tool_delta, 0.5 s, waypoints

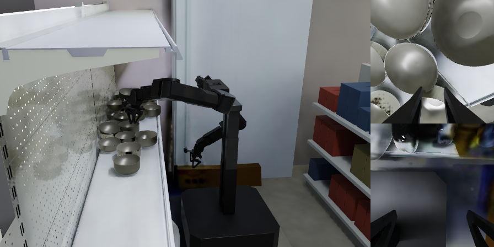R 56 1157 2297, -34 94 -4, -13 -1 99, 99. L -309 683 1899, -19 98 -10, 59 19 78, 29. Base. Camera 795, 0 34 94, 100 0 0

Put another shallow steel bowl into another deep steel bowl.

R500500500500500500500 L495507558500499499501
